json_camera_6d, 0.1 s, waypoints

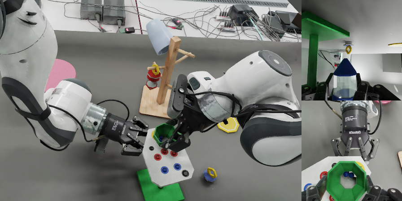R 46 99 699, -54 48 69, 20 -72 66, 68. L 11 137 777, 90 40 15, 20 -71 68, 40. Camera 787, 14 -64 -75
{"right": {"position": [0.046, 0.099, 0.699], "rotation": [-0.817, -0.497, -0.293, 0.202, -0.722, 0.661], "gripper": 0.068}, "left": {"position": [0.011, 0.137, 0.777], "rotation": [-0.378, 0.584, 0.718, 0.195, -0.708, 0.678], "gripper": 0.040}}

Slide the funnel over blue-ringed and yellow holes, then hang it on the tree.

{"right": {"position": [0.042, 0.094, 0.702], "rotation": [-0.819, -0.494, -0.292, 0.202, -0.725, 0.659], "gripper": 0.028}, "left": {"position": [0.011, 0.137, 0.776], "rotation": [-0.384, 0.588, 0.712, 0.193, -0.703, 0.684], "gripper": 0.001}}
